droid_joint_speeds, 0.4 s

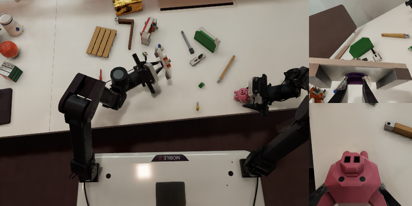R joints -29 108 60 -57 -41 -115, 280 -331 25, 12 67 -73, 98 -19 0, 64. L joints -23 118 43 73 36 37, 401 26 101, 52 -85 -5, -73 -41 -54, 21. Camera -36 55 902, 33 0 -95, -3 -100 -1

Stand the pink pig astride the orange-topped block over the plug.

[0.00, -0.01, -0.01, 0.00, 0.00, -0.01, 0.27, 0.00, 0.00, 0.00, 0.00, 0.00, 0.00, 1.00]
